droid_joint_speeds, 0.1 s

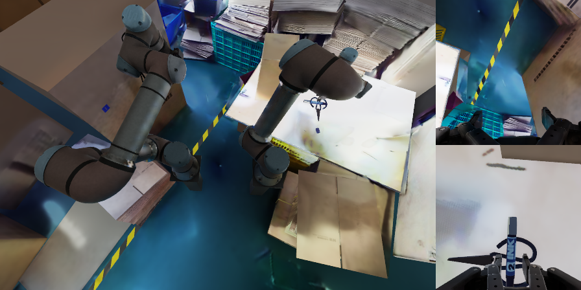R joints 44 -68 103 -125 -90 50, 496 -557 75, -1 0 -100, 99 -11 -1, 34. L joints 71 -125 113 -103 -82 -16, 379 282 416, 46 -1 -89, 0 100 -2, 87. Camera -314 -13 1019, 42 6 -90, 8 -100 -4

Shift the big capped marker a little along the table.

[0.00, 0.10, 0.06, -0.17, 0.00, 0.00, 0.61, 0.00, 0.00, 0.00, 0.00, 0.00, 0.00, 0.00]
